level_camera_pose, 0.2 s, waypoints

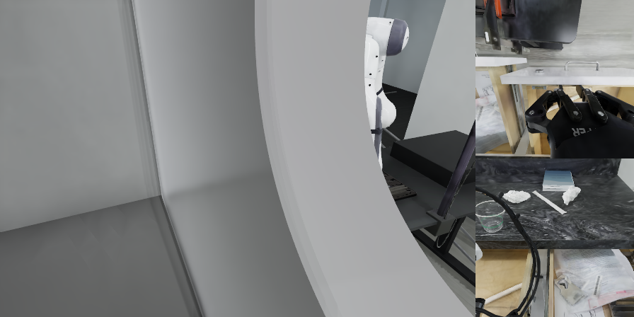R 286 744 752, 5 100 3, 40 1 -92, 40. Camera 685, 0 49 87, 100 0 0
R572686438505600503540501408040

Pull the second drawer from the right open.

R578681442503600501534500406040
